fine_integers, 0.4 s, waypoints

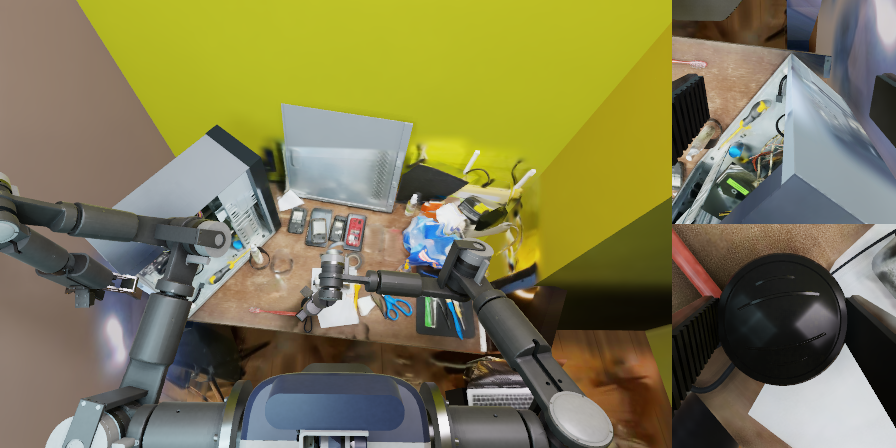R 340 85 41, 18 21 -96, 74 -67 -1, 60. L 262 477 406, -1 -2 -100, -2 100 -2, 75. Camera 38 -2 1213, 45 1 -89, 1 -100 0
34013,8534,4112,-27462,-12105,-3756,5982,26152,47689,40578,296,-31341,379,7480

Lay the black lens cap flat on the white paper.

33496,1318,3316,-27741,-11688,-3882,5638,26158,47699,40603,280,-31333,388,7480
